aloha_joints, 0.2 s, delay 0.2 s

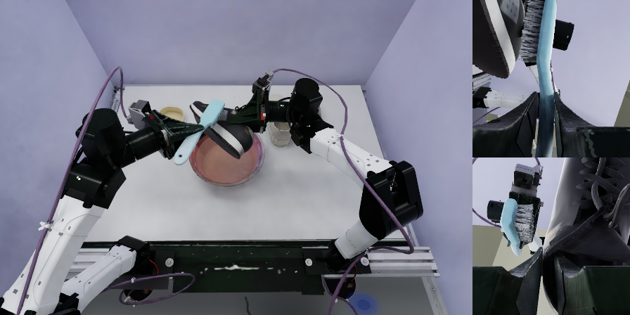R joints 24 95 70 29 -63 90, 301 18 334, 3 100 3, 6 3 -100, 11. L joints -18 52 62 -19 34 -93, 227 97 392, 60 -79 -14, 20 -2 98, 16. Camera -111 12 849, 50 0 -86, 0 -100 0
[-0.313, 0.914, 1.080, -0.338, 0.587, -1.624, 0.19, 0.422, 1.656, 1.218, 0.500, -1.104, 1.563, 0.13]

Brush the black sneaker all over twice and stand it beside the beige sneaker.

[-0.325, 0.896, 1.027, -0.242, 0.552, -1.647, 0.00, 0.402, 1.661, 1.213, 0.545, -1.179, 1.645, 0.00]
